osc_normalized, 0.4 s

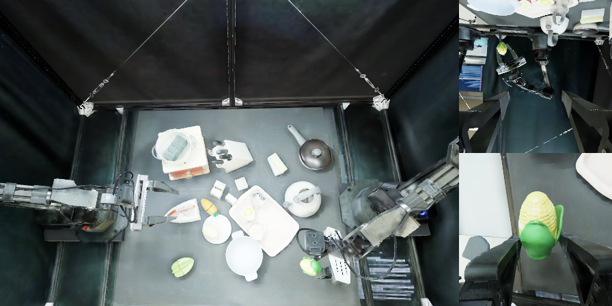R -184 -235 143, -36 46 -81, 89 -10 -45, 41. L -10 169 235, -5 -99 -15, 100 -4 -6, 63. Camera -156 4 1062, 34 1 -94, -1 -100 -1

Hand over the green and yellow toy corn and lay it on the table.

[0.143, 0.289, 0.088, 0.294, -0.003, -0.059, 0.31, -0.066, -0.072, -0.016, -0.018, -0.002, -0.043, -1.00]
